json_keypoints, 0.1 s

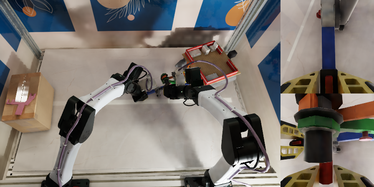R 412 -150 96, 42 54 -72, 28 -84 -47, 15. L 426 -42 42, 19 -47 -86, -93 -37 0, 18. Camera -37 -10 905, 48 -1 -88, -2 -100 0
{"right": {"points": [361.3, -215.4, 182.4, 407.5, -135.7, 103.7, 417.0, -164.6, 87.5]}, "left": {"points": [403.8, 14.6, 145.4, 408.4, -49.2, 42.1, 443.6, -35.3, 42.0]}}

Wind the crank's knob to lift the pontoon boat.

{"right": {"points": [352.7, -191.3, 196.4, 403.2, -130.4, 105.0, 412.6, -156.2, 97.4]}, "left": {"points": [402.8, 11.6, 145.5, 412.1, -49.8, 42.0, 436.7, -40.3, 41.9]}}
